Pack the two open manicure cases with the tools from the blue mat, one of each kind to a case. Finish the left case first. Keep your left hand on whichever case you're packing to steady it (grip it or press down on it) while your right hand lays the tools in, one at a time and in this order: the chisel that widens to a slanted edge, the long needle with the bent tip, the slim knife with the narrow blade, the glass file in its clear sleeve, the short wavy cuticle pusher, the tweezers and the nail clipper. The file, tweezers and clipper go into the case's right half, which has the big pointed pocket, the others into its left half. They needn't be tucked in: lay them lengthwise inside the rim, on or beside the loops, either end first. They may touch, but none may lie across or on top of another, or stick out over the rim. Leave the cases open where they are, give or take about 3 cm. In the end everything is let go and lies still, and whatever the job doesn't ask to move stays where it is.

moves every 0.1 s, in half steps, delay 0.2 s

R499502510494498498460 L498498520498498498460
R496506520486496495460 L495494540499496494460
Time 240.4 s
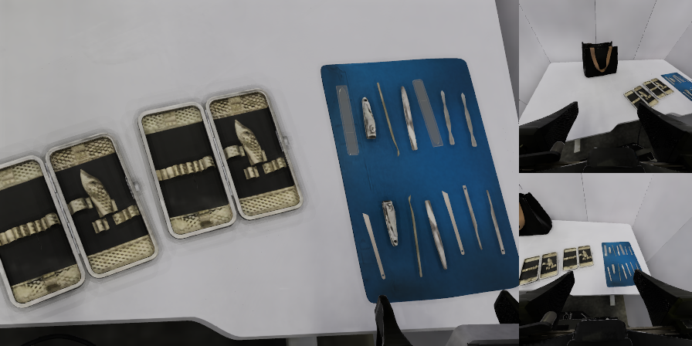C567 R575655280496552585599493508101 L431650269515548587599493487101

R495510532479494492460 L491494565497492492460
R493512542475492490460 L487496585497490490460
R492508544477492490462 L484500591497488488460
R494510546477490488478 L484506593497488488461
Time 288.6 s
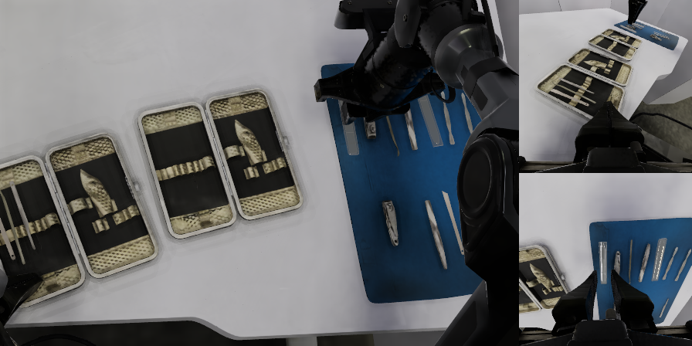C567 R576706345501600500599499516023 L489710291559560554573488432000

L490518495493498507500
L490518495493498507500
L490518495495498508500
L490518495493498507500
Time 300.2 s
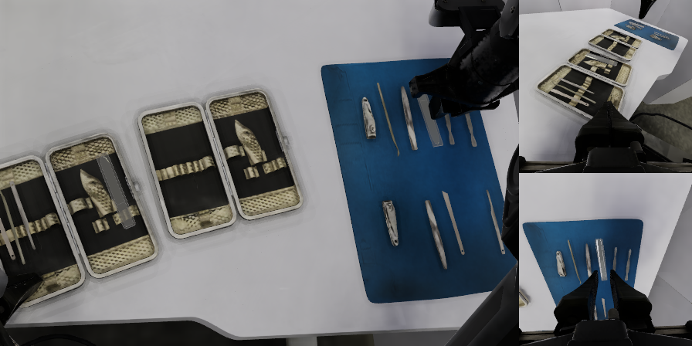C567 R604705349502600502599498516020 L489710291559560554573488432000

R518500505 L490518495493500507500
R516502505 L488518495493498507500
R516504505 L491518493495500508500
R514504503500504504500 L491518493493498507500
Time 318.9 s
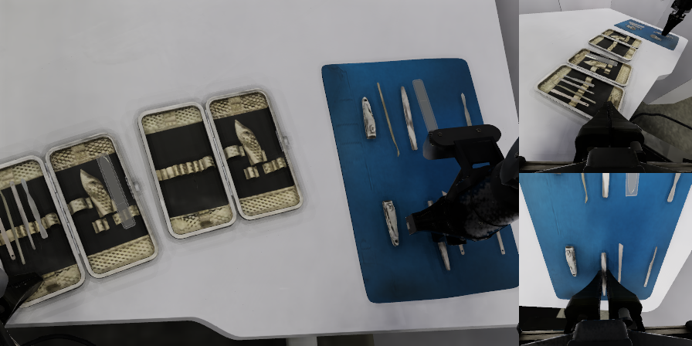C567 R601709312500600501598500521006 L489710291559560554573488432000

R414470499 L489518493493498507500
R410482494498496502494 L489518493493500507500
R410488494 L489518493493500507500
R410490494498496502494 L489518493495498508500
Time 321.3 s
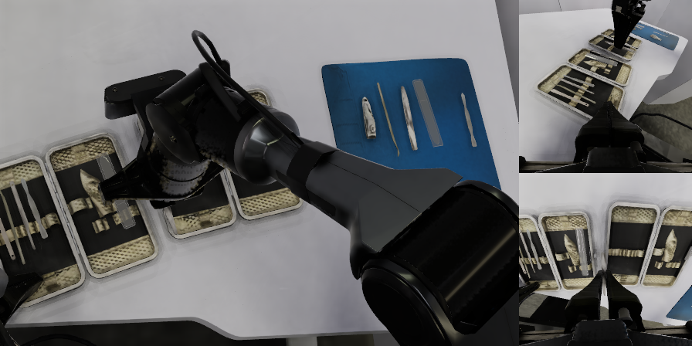C567 R518705314499600501592501539006 L489710291559560554573488432000

R454494496 L489518493493500507500
R462492495 L489518493493498507500
R468492495500498500494 L489518493493498507500
R474490496 L489518493493498507500
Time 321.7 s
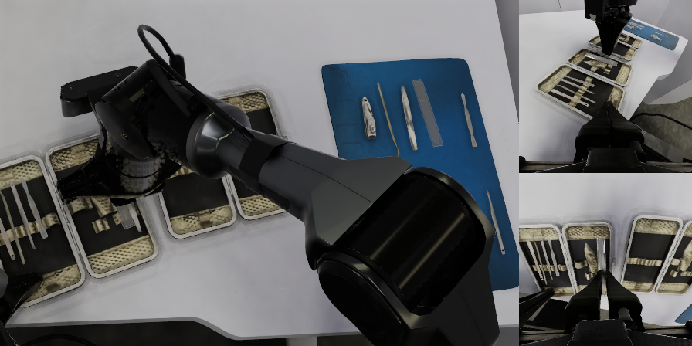C567 R509706315499600501591501541006 L489710291559560554573488432000

R478494496 L489518493495500508500
R478496496 L489518493493500507500
R480498494 L488518495493498507500
R480496494 L489518493493498507500
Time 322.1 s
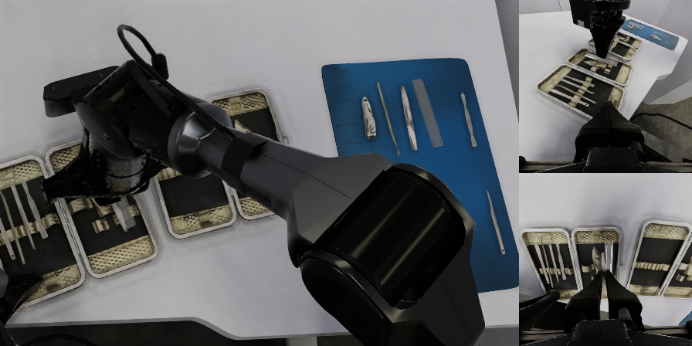C567 R506707315499600501591501542006 L489710291559560554573488432000

R484492497 L489518493495498508500
R488488497 L489518493493500507500
R490486499 L489518493493500507500
R490486497 L489518493493498507500
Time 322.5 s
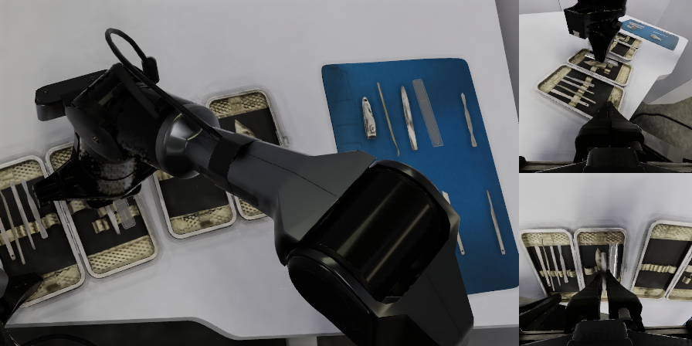C567 R504708314499600500591500542006 L489710291559560554573488432000

R492486497 L489518493493498507500
R492486497 L489518493493498507500
R494488498 L489518493493498507500
R496490498 L489518493493500507500
R498494498 L489518493493500507500
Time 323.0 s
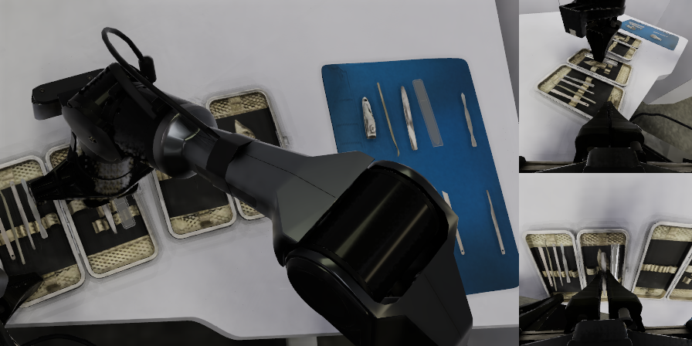C567 R503708314499600500591501542006 L489710291559560554573488432000

R500496500 L489518493495498508500
R500496502 L489518493495498508500
L488518495493498507500
L489516493493500507500
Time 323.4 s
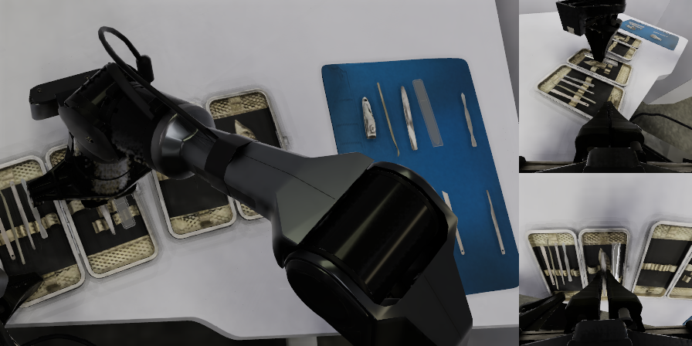C567 R503707314499600500591500542006 L489710291559560554573488432000

L489518493495500508500
L489518493493500507500
L489518493493498507500
R502506502 L489518493493498507500
R502512504500498498494 L489518493495500508500
R502514504 L488518495493498507500
R502518502 L489518493493498507500
R500516500 L489518493493498507500
R500514500 L489518493493500507500
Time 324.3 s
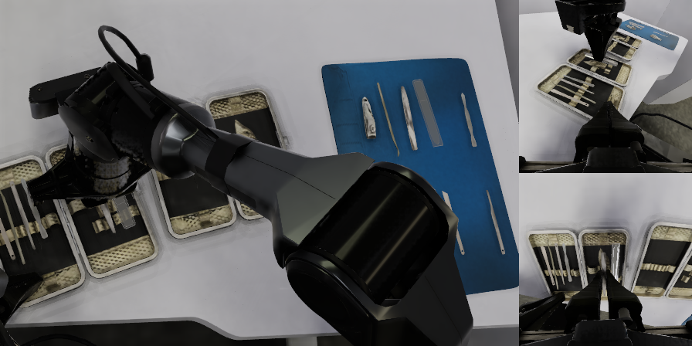C567 R503707314500600501591500542006 L489710291559560554573488432000

R500512500 L489518493493500507500
R500512500 L489518493493498507500
R500512500500500498514 L489518493495498508500
R502512500500500498508 L489518493495498508500
R500510502 L489518493493500507500
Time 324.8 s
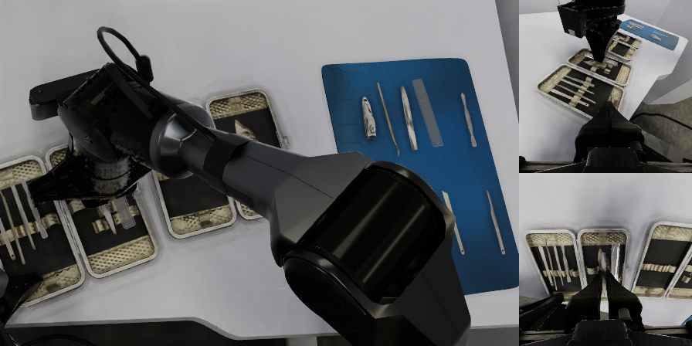C567 R503708314500600500591500542007 L489710291559560554573488432000

R500506500 L489518493493500507500
R500494500 L489518493493498507500
R500482500 L489518493495498508500
R508472499 L489518493493498507500
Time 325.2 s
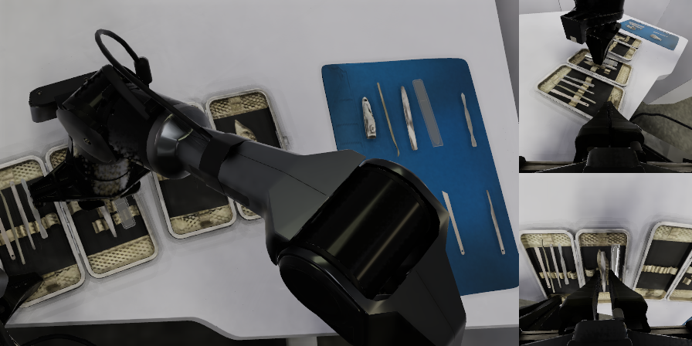C567 R504709314501600500591499542014 L489710291559560554573488432000

R514462501 L489518493493500507500
R542462500500504500505 L489518493493500507500
R570466500500506500505 L489518493495498508500
R587474497498506498500 L491518493495498508500
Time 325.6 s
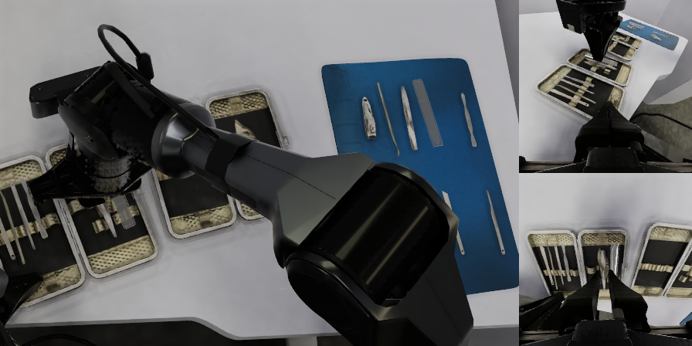C567 R504706315500600501591499542015 L489710291559560554573488432000

R591486498498506498500 L488518495493498507500
R590492500500506500500 L489518493493500507500
R588496501 L488518495493500507500
R588498501500504500500 L489518493493500507500
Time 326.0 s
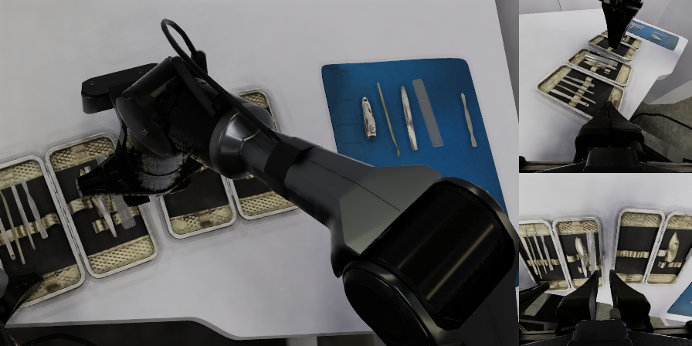C567 R517702314501600500592499538018 L489710291559560554573488432000

R588498501500504500500 L489518493495498508500
R588498501500506500500 L489518493495498508500
R588498501 L489518493493498507500
R590498502502504500500 L489518493493498507500
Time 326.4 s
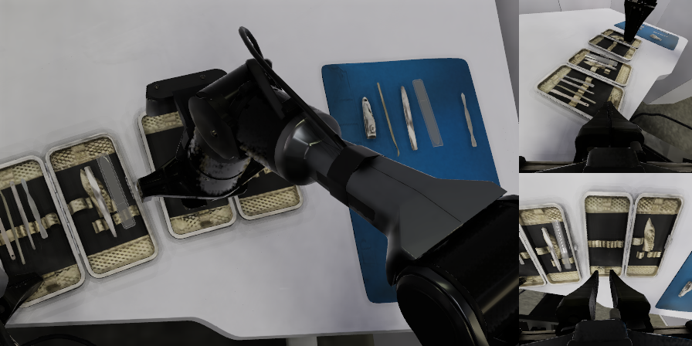C567 R531702315501600500594499535018 L489710291560560554573488432000

R586498499502504500500 L489518493493498507500
R588498499500506500500 L489518493495498508500
R588498499 L489518493495498508500
R588498499500504500500 L489516493493500507500
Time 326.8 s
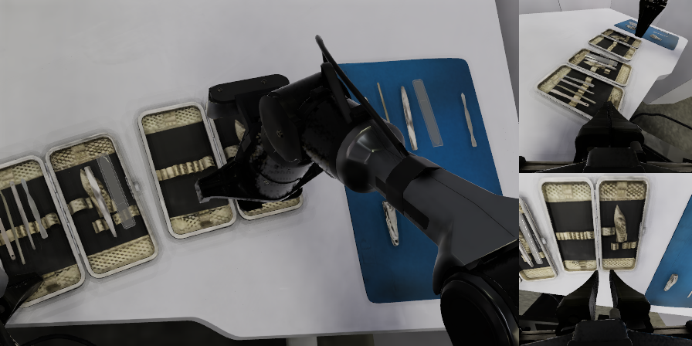C567 R545702315501600500595499531018 L489710291560560554573488432000

R587498497502504500500 L489518493493500507500
R589500497502506500500 L489518493493498507500
R587500497 L489518493495498508500
R587502497500504502500 L489518493493498507500
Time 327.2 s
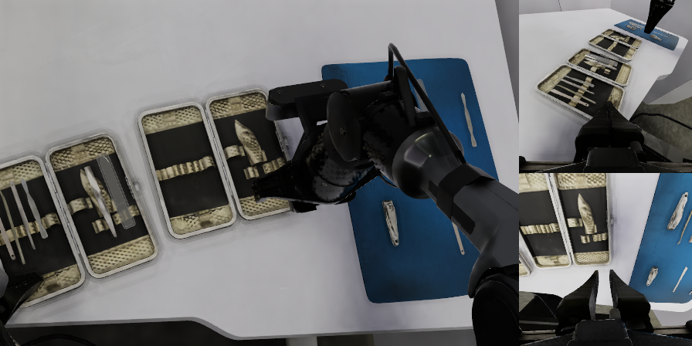C567 R560702315501600501596499527018 L489710291559560554573488432000

R585502497500504502500 L489518493493500507500
R577502496500504502500 L489518493493500507500
R552502496 L489518493493498507500
R541506495500504502500 L489518493493498507500
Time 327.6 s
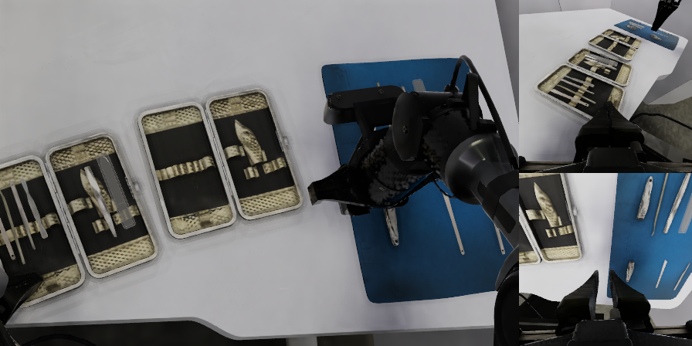C567 R574702316501600501597499525018 L489710291559560554573488432000

R535508495 L489518493493498507500
R535510495 L489518493493500507500
R529510494 L489518493493500507500
R523510494498504502500 L489518493493500507500
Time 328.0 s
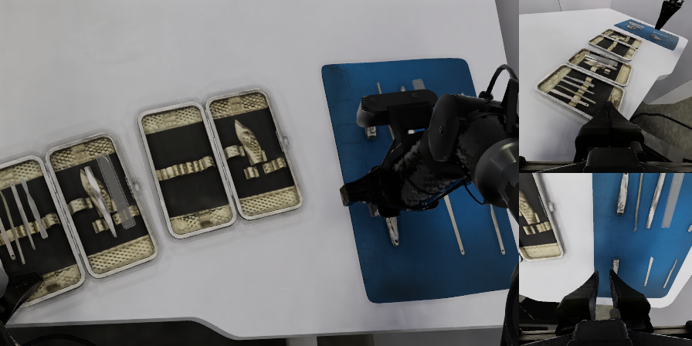C567 R582703316501600501597498523018 L489710291559560554573488432000

R514508495 L489518493493498507500
R512508497 L489518493495498508500
R512510497 L489518493493498507500
R512512497 L489518493493500507500
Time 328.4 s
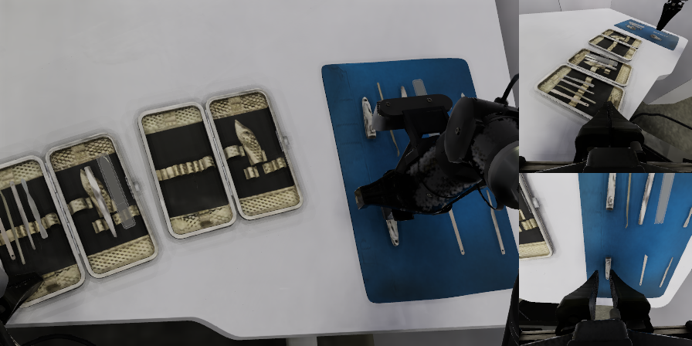C567 R586704316501600501598499522018 L489710291559560554573488432000

R512512499 L489518493493500507500
R506510497 L489518493495498508500
R502506496 L489518493493498507500
R498504496 L488518495493498507500
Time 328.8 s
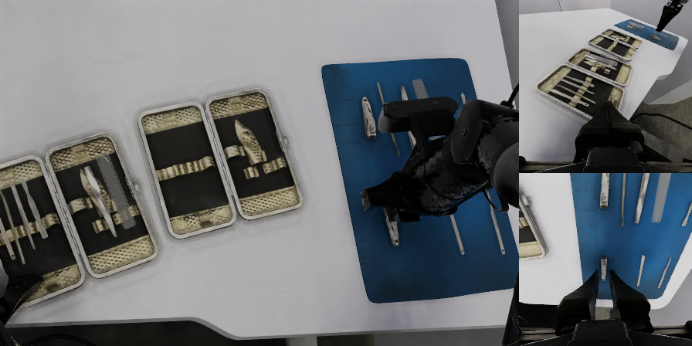C567 R588705316501600501598498522018 L489710291559560554573488432000

R498504496 L489518493493500507500
R498504496 L489518493493500507500
R498504496 L489518493495500508500
R498502496 L489518493495498508500
R498502496 L489518493493498507500
R498502496 L489518493493500507500
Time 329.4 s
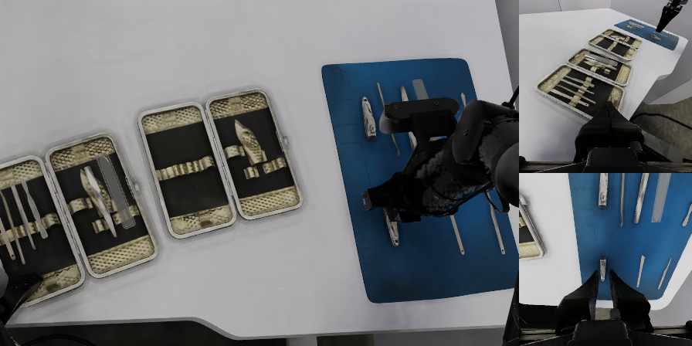C567 R588706316501600501598499521018 L489710291559560554573488432000

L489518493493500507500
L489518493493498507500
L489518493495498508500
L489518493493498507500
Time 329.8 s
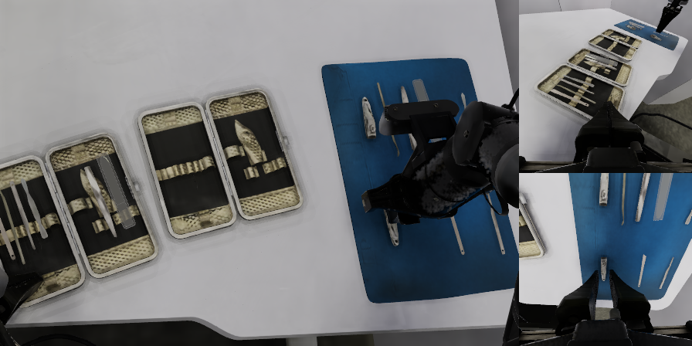C567 R588706315500600500598500521018 L489710291559560554573488432000

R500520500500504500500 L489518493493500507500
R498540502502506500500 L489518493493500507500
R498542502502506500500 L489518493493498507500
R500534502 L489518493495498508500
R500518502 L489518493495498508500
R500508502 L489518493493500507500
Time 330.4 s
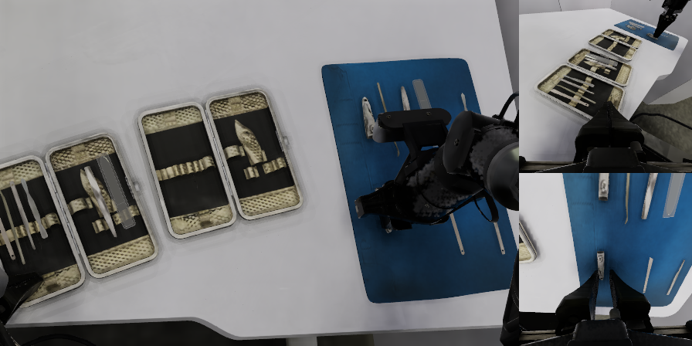C567 R588711315500600501598500520018 L489710291559560554573488432000

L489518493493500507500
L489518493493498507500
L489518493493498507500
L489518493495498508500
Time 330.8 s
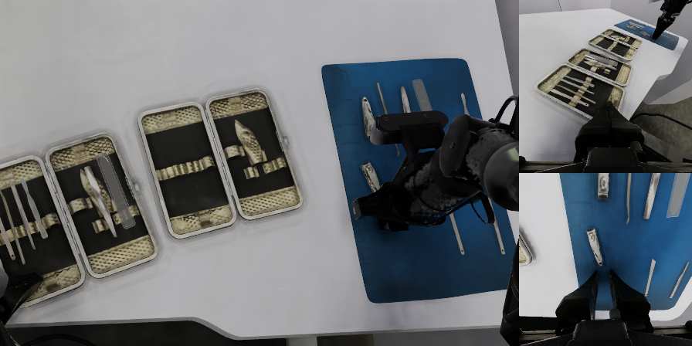C567 R588712315500600501598500520018 L489710291559560554573488432000

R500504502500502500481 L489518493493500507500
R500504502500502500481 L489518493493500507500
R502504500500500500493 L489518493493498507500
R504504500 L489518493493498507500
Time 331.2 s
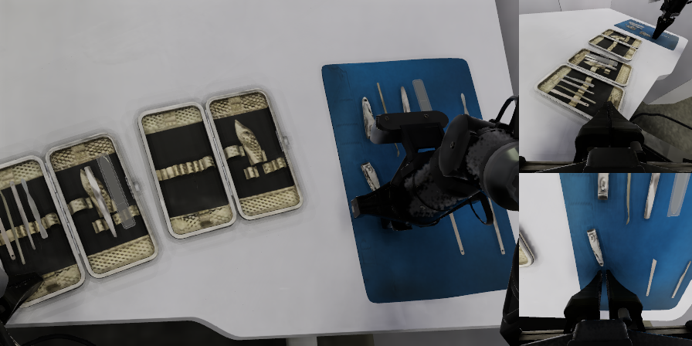C567 R587712315500600501598500518003 L489710291559560554573488432000

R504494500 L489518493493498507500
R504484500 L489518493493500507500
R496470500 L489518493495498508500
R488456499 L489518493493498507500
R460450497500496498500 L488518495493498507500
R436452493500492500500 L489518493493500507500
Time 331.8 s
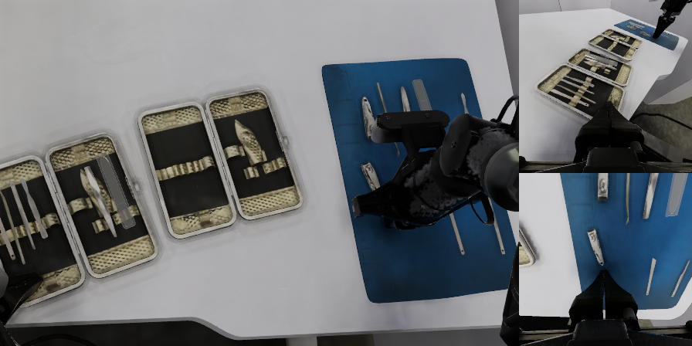C567 R587711315500600501598500517000 L489710291559560554573488432000

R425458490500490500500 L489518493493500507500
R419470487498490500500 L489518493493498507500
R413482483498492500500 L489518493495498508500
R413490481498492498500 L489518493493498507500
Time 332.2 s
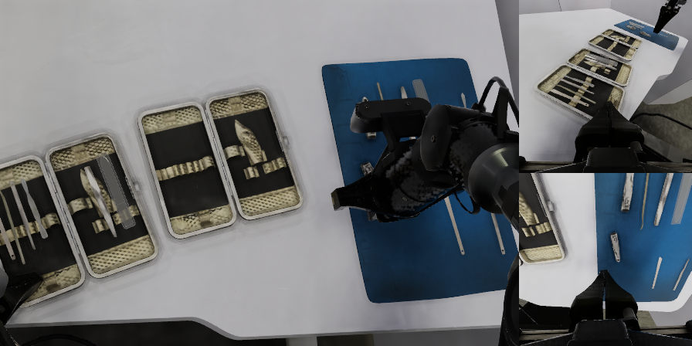C567 R578705315499600502598500521000 L489710291559560554573488432000

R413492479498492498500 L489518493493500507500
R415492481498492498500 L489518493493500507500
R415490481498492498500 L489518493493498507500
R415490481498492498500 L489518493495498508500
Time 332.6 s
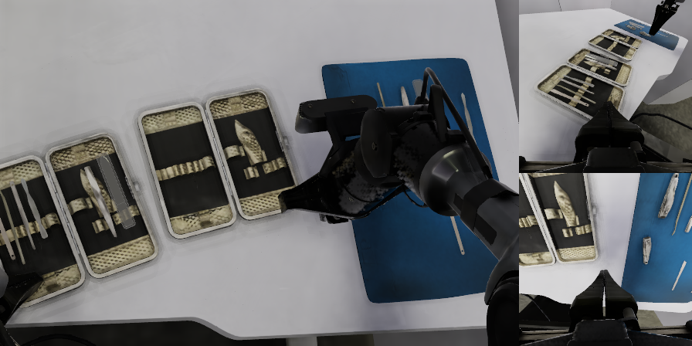C567 R563704313499600502597500524000 L489710291559560554573488432000

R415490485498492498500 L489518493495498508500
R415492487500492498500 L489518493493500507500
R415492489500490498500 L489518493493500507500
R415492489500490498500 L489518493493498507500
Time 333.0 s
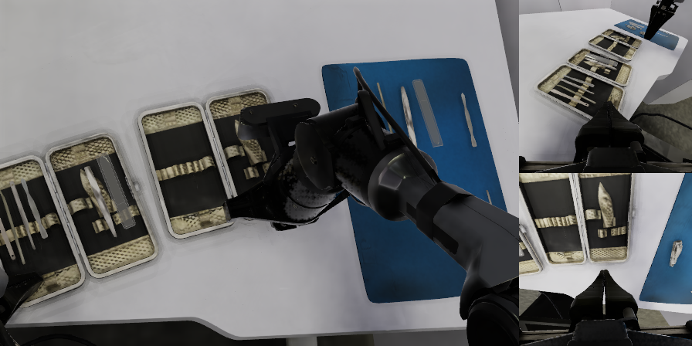C567 R549704310499600502596500528000 L489710291559560554573488432000

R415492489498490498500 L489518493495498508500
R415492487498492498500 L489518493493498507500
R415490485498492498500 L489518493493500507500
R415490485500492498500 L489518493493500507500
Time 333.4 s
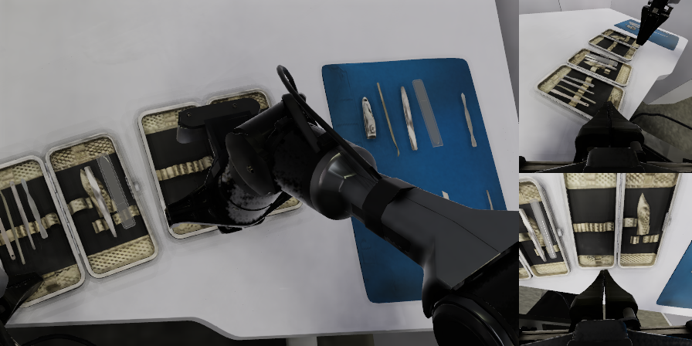C567 R535704309499600502595500533000 L489710291559560554573488432000

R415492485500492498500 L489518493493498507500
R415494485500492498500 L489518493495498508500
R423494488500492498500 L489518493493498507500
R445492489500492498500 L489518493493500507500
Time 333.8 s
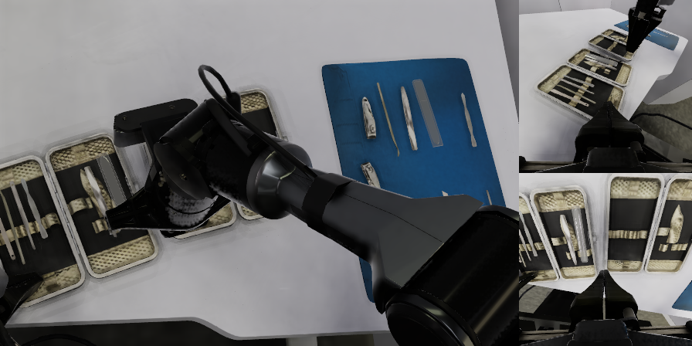C567 R520704307499600501593500536000 L489710291559560554573488432000

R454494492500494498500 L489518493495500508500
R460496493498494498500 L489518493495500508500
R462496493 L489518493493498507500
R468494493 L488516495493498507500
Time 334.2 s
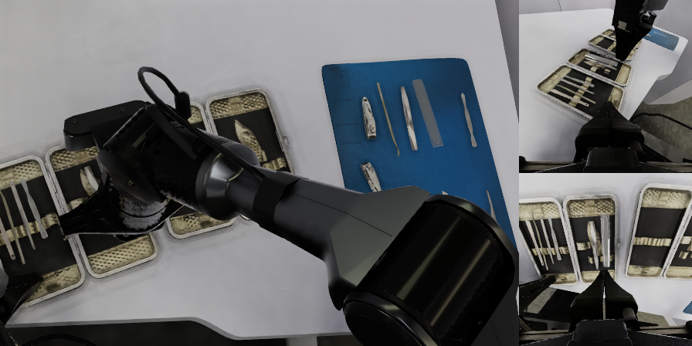C567 R510705305499600501592500539000 L489710291559560554573488432000

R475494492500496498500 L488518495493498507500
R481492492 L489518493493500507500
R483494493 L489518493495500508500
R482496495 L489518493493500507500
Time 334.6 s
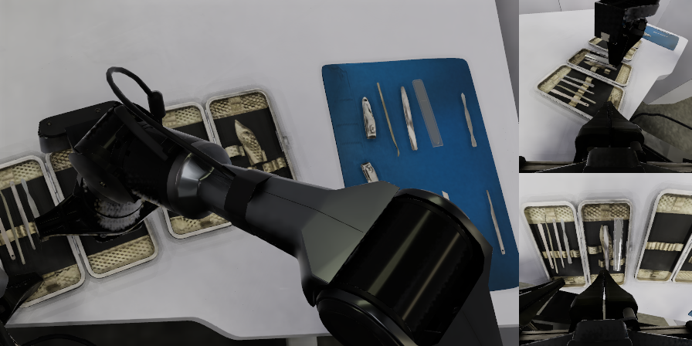C567 R506706305500600501592500540000 L489710291559560554573488432000

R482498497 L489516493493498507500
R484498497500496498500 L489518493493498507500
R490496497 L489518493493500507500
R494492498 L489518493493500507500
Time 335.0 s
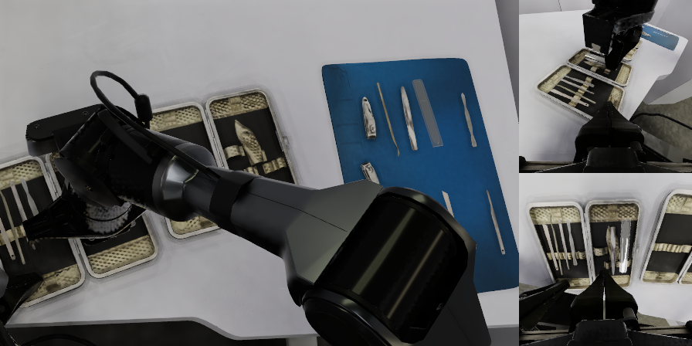C567 R503707304500600501592500540000 L489710291559560554573488432000

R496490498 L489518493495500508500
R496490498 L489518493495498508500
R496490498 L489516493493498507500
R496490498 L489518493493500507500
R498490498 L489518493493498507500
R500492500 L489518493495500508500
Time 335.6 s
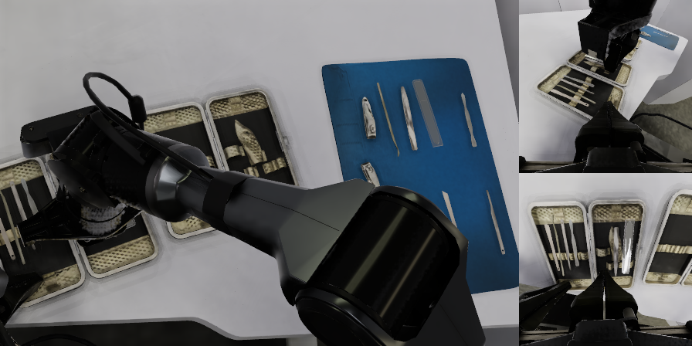C567 R502707304500600501591500541000 L489710291559560554573488432000

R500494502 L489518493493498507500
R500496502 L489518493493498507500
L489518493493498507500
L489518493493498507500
